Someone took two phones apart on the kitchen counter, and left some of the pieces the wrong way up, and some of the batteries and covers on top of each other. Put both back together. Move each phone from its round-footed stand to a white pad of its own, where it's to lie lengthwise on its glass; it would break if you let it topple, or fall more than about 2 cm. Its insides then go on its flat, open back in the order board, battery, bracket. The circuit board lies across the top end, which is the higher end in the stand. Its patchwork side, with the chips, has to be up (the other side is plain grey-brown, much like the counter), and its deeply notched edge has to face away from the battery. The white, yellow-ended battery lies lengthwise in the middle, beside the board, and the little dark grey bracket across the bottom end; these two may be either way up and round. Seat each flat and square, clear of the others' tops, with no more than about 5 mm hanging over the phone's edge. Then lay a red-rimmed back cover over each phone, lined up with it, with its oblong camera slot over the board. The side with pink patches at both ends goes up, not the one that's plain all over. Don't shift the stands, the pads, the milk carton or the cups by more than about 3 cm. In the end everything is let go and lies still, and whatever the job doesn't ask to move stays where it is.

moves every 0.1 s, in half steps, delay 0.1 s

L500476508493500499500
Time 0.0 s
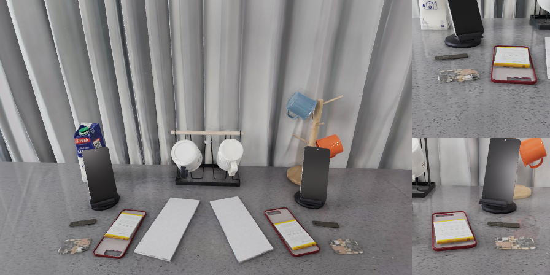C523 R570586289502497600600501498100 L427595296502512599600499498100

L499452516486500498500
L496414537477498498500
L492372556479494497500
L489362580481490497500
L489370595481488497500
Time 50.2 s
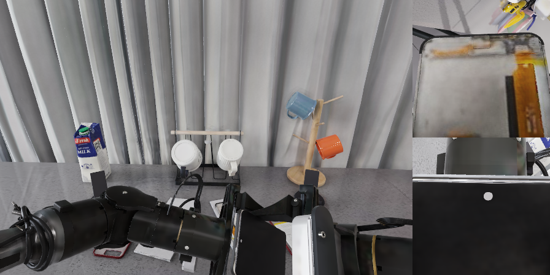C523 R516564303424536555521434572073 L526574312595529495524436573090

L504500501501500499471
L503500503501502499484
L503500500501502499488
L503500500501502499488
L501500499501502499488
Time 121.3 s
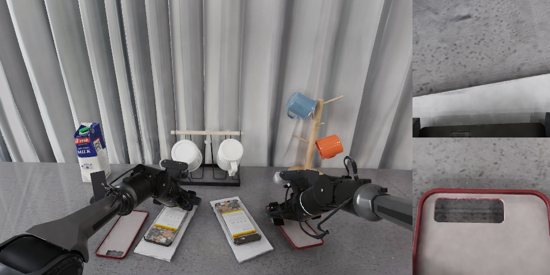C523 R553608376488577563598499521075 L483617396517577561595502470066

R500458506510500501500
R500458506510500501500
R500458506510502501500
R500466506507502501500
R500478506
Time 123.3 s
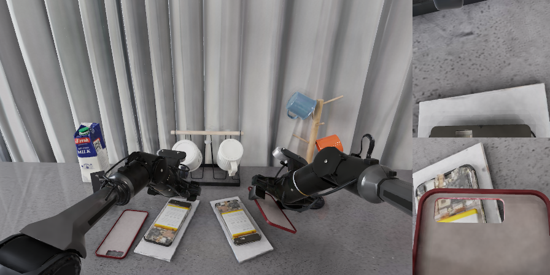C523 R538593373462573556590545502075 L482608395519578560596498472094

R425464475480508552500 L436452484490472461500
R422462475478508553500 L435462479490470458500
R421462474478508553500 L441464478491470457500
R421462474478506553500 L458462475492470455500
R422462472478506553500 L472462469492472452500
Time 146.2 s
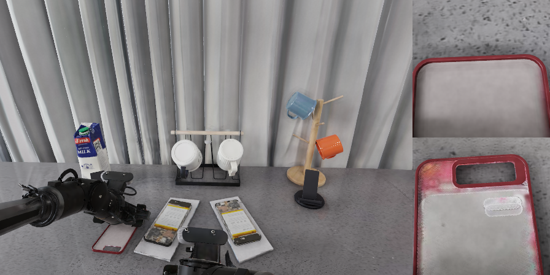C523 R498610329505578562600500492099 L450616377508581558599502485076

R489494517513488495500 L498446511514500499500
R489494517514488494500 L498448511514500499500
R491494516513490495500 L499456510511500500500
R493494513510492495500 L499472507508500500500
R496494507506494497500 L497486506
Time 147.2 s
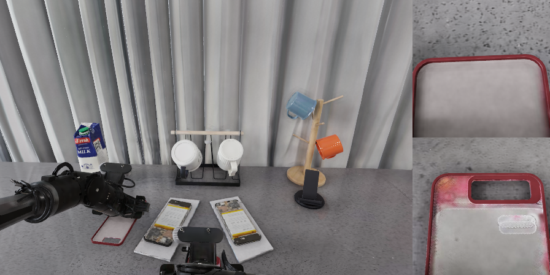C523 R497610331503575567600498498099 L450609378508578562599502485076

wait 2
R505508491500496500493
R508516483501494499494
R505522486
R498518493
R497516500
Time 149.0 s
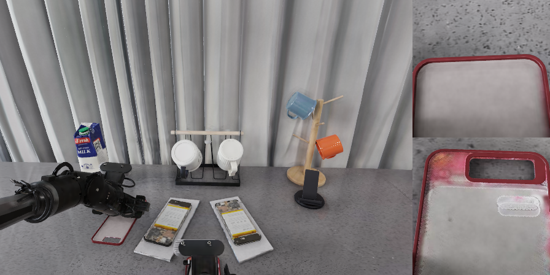C523 R497614330500573568600498502076 L450609379508577563599502485076

R503508497497502500495
R503506497497502500495
R503486497497502500505
R503464500
R501444499
R503426500
R504422504
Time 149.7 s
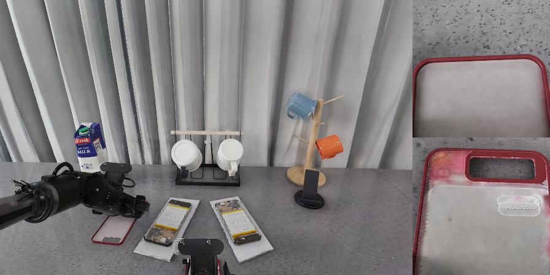C523 R497613328501576565600497501076 L450609379508577563599502485076

R502426507506498503500
R502442507507498501500
R502454510507498501500
R502462510509498502500
R499464510507498504500
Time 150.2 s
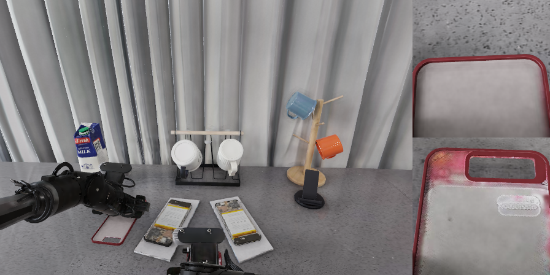C523 R498607328502576565600497500076 L450609379508577563599502485076

R499464510507498504500
R499464510507498504500
R499470510506498503500
R500480508
R500490506
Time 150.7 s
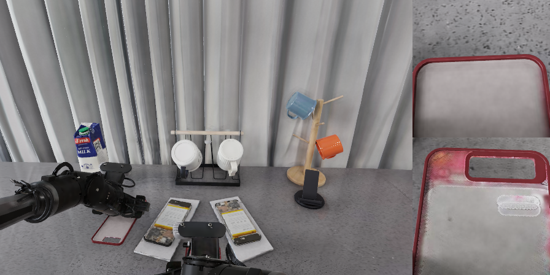C523 R497604329500575566600499501076 L450609379508577563599502485076

R500496503
hold
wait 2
R505494521497498497500
R509488541494496497500
R517486562490492496500
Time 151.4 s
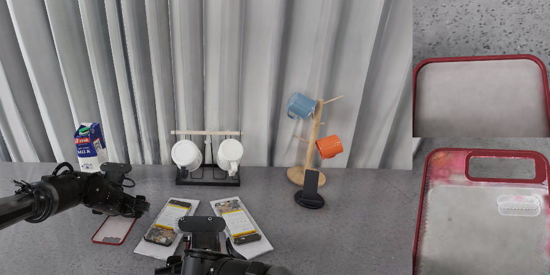C523 R498601331500574567600498502076 L450609379508577563599502485076

R519490569487490496500
R514496553489490498500
R512494555489488500500
R513492560492486503500
R510490560493486505500
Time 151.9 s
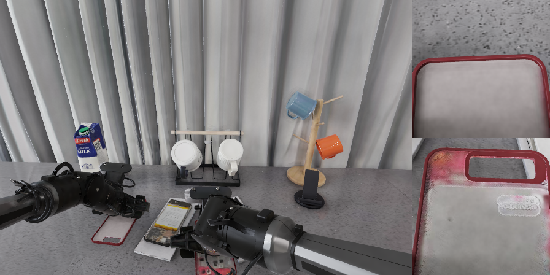C523 R503598345500578562600495507076 L450609379508577563599502485076

R514492565497484506500
R513494569500484508500
R513492569502484510500
R513490574508484512500
R515488576510482512500
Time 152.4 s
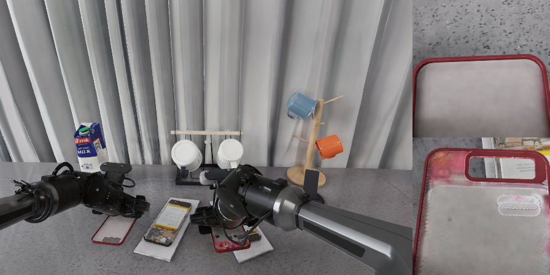C523 R510597359496581559599494516075 L450609379508577563599502485076

R513486577513484515500
R513488572515486514500
R508490562516490515500
R502490554516492515500
R495486544515494516500
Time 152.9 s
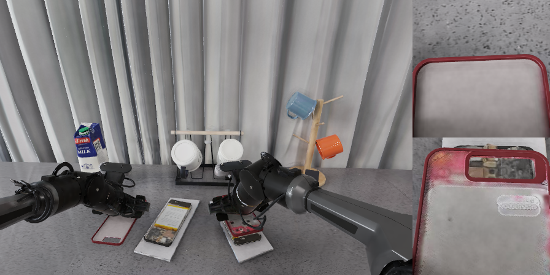C523 R519600371491580560597493524075 L450609379508577563599502485076

R489486536513494515500
R484488529512496516500
R481488526514498518500
R481488523514498518500
R483488522512498516500
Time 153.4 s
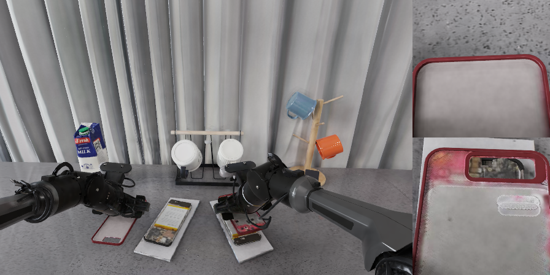C523 R521603375489579561596493527075 L450609379508577563599502485076

R481492518511500515500
R481496515511500515500
R478492512509500517500
R478486512511500515500
R481482512511502515500
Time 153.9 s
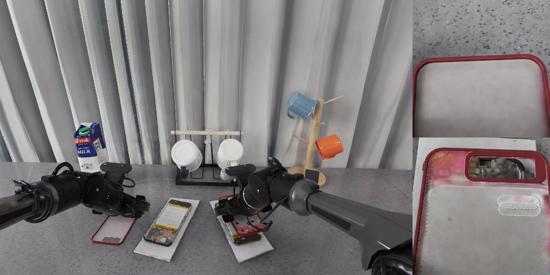C523 R521605376488578561596493527075 L450609379508577563599502485076

R479480511511502515500
R479478511511502515500
R479478511511500515500
R481480509509500514500
R486482506506500511500
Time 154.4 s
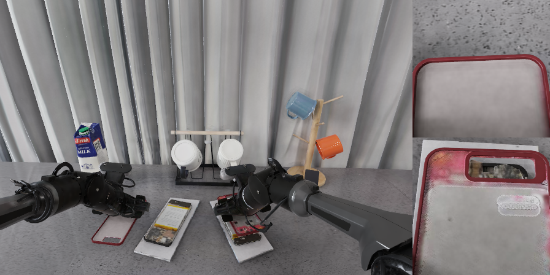C523 R520605377486577563596495527075 L450609379508577563599502485076

R492486503505500507500
R496488502
R499492501
R499496501
hold
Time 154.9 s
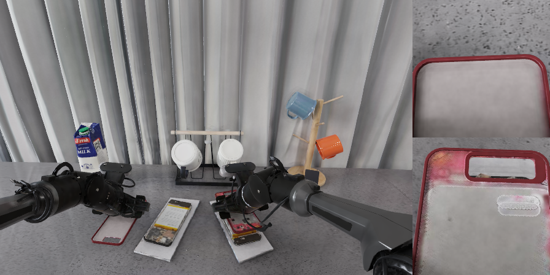C523 R519603377484575564596498527075 L450609379508577563599502485076

hold
R500506500
R500514500
R500522500
R501526501
R501526501
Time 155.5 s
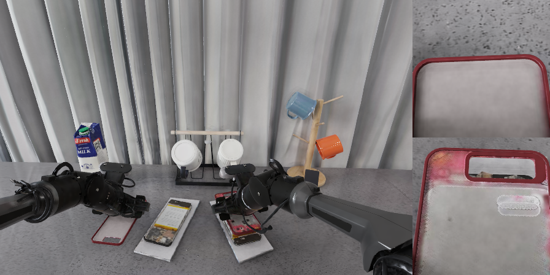C523 R519605377483574565596498527075 L450609379508577563599502485076

R501528501
R501530501
R501532501
R501530501
R501528501
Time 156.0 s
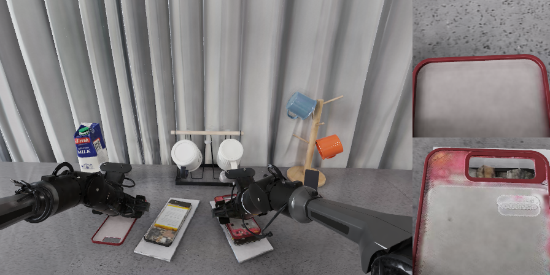C523 R519608377483574565596499527075 L450609379508577563599502485076

R501522501
R503518500
R503516500
R503514500
R503514500
R503514500
R501512499
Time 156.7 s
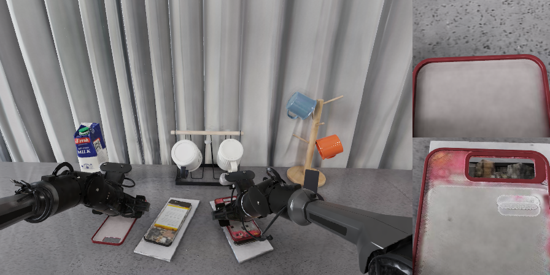C523 R519609377483574565596498527075 L450609379508577563599502485076

R501508499
hold
hold
hold
R499500501501500501517 L510496495495496490500
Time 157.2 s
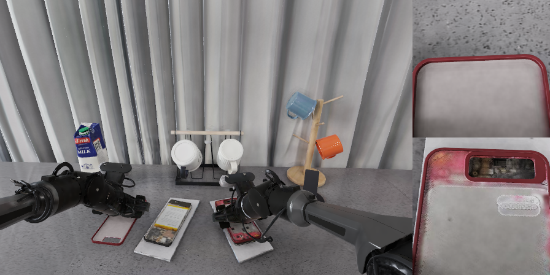C523 R519611377483574565596498527075 L450609379508577563599502485076

R499500501501500501517 L518490492492494482500
R500500500500500500509 L532482486487490469500
L542480481484488461500
R501482499 L553474478481488456500
R501464499 L557466476481490453500
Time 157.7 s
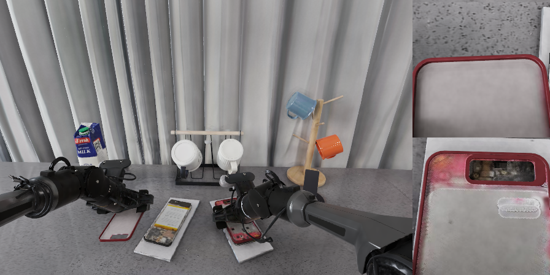C523 R519610378483574565596498527091 L455606378516579560599487491076

R503442497497502503500 L561462475482492451500
R504424496499504507500 L563462473482492448500
R509424490496510516509 L563460473482490448500
R516432485494514524509 L564456472482490448500
R521446484490518532500 L562454470482490448500
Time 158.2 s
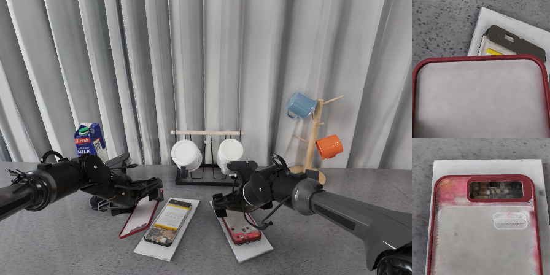C523 R520601377482574564597503524097 L465600375536577554590457502076

R522454482489522539500 L567452469482492448500
R519458479488522543500 L571450467481494447500
R517462475486522544500 L574452467481496447500
R507462471485522546500 L575452466479496446500
R500464470485520546500 L573450464479496446500
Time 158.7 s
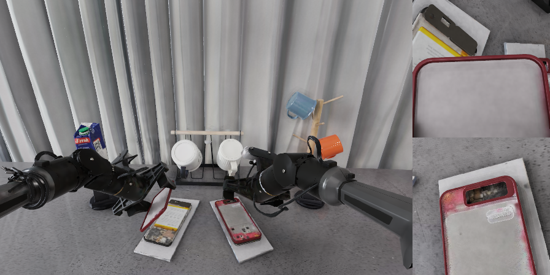C523 R525592374473573563596528508099 L475593373553568551572432516076

R490464466485518549500 L573450461479496446500
R484464464485516549500 L573452461478496444500
R481464464485516549500 L573454461478496444500
R480462465487518550500 L573452461479496443500
R479462467485518552500 L572450463479496443500
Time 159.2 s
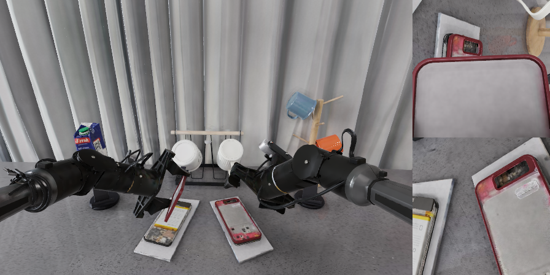C523 R525585368461568562583555492099 L487585370568553550545415528076

R479460470487518553500 L572450463479496443500
R479460470487518553500 L566452463481498447500
R479460470485516552500 L559454465481498450500
R479462470485516552500 L547460467486502460500
R479462470485516552500 L538466467489504468500
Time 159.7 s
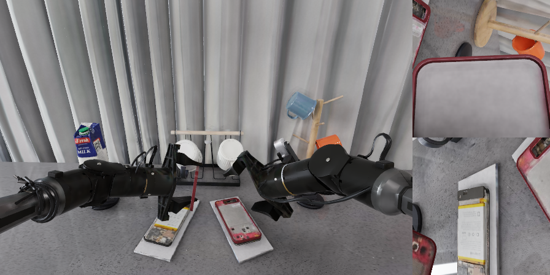C523 R523577362449559563560577477099 L496578368576537554515410541076

R472462466485516552500 L531472469493508478500
R466462463484514553500 L527476471496512483500
R453462457485510554500 L524478471497514486500
R446464453484506553500 L524480471498514487500
R455476464488500540500 L524480471498514487500
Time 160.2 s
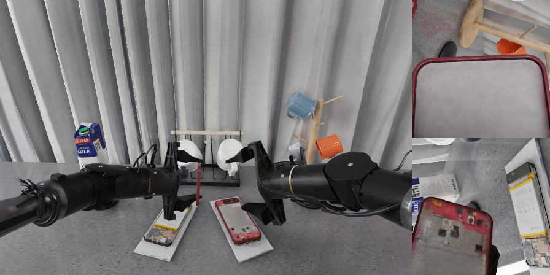C523 R521570355441545567529589465099 L497577369576533556508410543076

R455480469487500535500 L523480469498514487500
R456484471486498533500 L523484469497514489500
R458488472487498532500 L520488475498512493500
R455494481488496527500 L515494484498510496500
R454500491488494522500 L508498491500506497500
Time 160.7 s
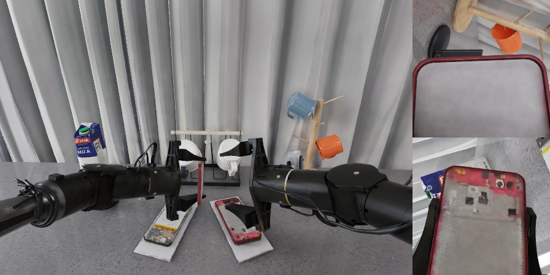C523 R515566349436536568508591460099 L499575366579530553505410543076

R457504496491494516500 L503500497
R457506496492492514500
R459508500492492512500
R462510503493490510500
R462510503495488509500
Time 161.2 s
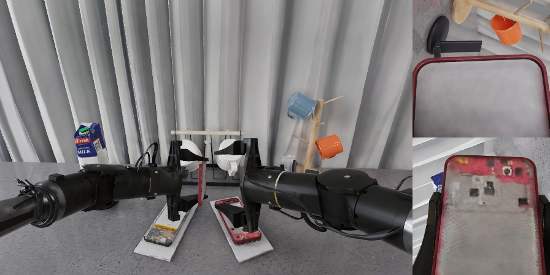C523 R512566350436533569501590457099 L500574365581529551505410543076

R463510502496488507500
R466506499496488507500
R470504494497488506500
R471502493497488506500
R473502491497488506500
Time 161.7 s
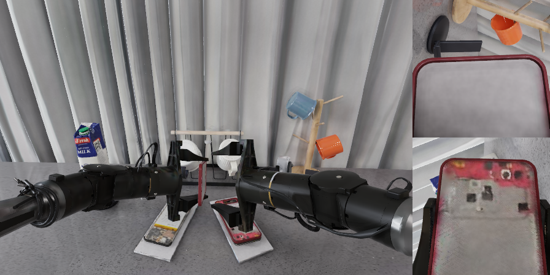C523 R511567351436533569500590457099 L500574365581529551505410543076

R473502491497488506500
R473502491497486506500
R477502492496488504500
R481502491497490503500
R488500492497494503500
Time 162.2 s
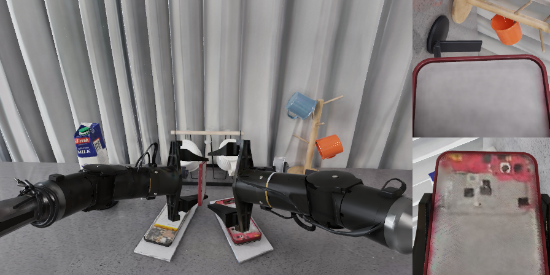C523 R508567351434533567500590456099 L500574365581529551505410543076

R494500495
hold
hold
hold
hold
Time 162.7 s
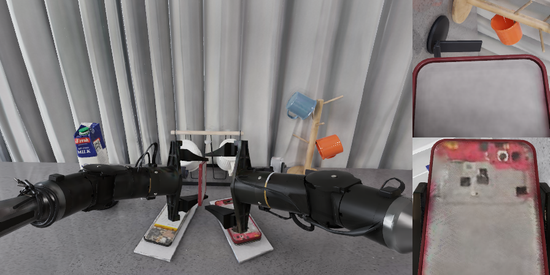C523 R507567350432533566500589455099 L500574365581529551505410543076

R495504509
R489506515503500500500
R488506516
R488506516
R491502516
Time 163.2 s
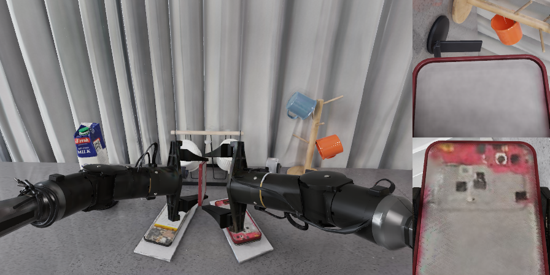C523 R506569352431533565500589455099 L500574365581529551505410543076

R492502514504500498500
R495500514
R496500513
R496498510
R497496506
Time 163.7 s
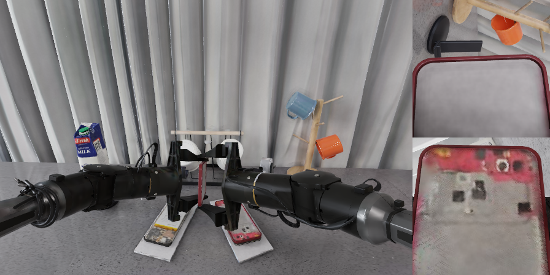C523 R503570355431532565500589455099 L500574365581529551505410543076

R499494504
R503494503
R503494503
R503494503
R503494503
